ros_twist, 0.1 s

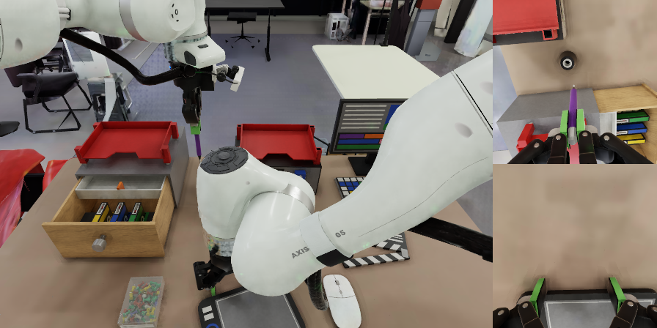R 317 40 6, 0 -1 -100, 31 -95 1, 79. L 595 128 232, 0 1 -100, -100 1 0, 11. Camera -9 15 598, 78 -1 -62, -1 -100 0

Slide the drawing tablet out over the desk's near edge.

right_twist: {linear: {x: -0.063, y: -0.020, z: -0.003}, angular: {x: 0.00, y: 0.00, z: 0.00}}
right_gripper: {position: 0.080}
left_twist: {linear: {x: 0.029, y: -0.053, z: -0.193}, angular: {x: 0.00, y: 0.00, z: 0.00}}
left_gripper: {position: 0.000}
